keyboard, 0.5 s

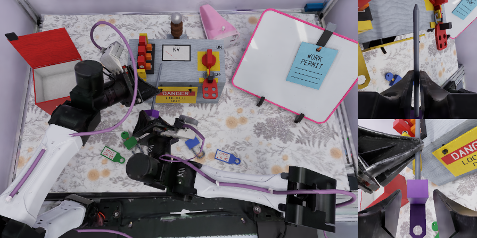R -75 676 230, -6 13 99, 76 64 -4, 44. L -69 661 299, 70 43 57, 63 -75 -21, 7. Camera 893, 0 95 31, 100 0 0

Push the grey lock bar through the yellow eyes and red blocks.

R> f1 x33 L> x7
